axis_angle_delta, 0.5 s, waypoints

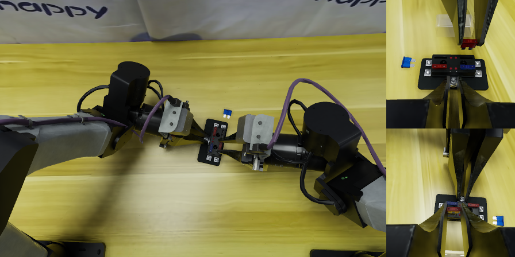R 231 -28 72, 14 94 -31, 99 -13 5, 18. L 257 10 23, -20 -95 -23, -98 20 1, 10. Camera 138 16 605, 23 3 -97, 3 -100 -2

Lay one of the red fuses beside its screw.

right position: -3.4 -0.6 0.3; rotation: -0.59 -0.39 0.71 32.9; gripper: 0.0
left position: 0.0 0.5 -1.2; rotation: 0.71 0.45 0.54 3.5; gripper: 0.0
